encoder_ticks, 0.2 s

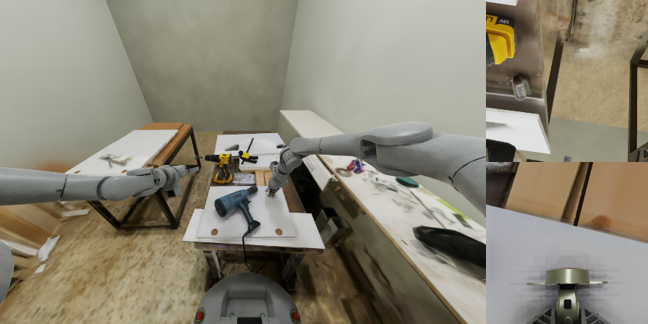R joints 36 -30 -116 -68 126 -42 -26, 626 -154 53, 26 7 -96, 26 -97 0, 14. L joints -66 78 157 -120 78 18 -32, 639 333 218, 84 -2 -54, -6 99 -14, 98. Base. Camera 49 25 704, 81 0 -59, 0 -100 0
2458,1704,728,1278,3485,1567,1753,14,1294,2935,3836,682,2932,2249,1688,98,0,0,2048

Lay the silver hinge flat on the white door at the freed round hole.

2467,1693,728,1257,3490,1567,1741,0,1294,2935,3836,682,2932,2249,1688,100,0,0,2048
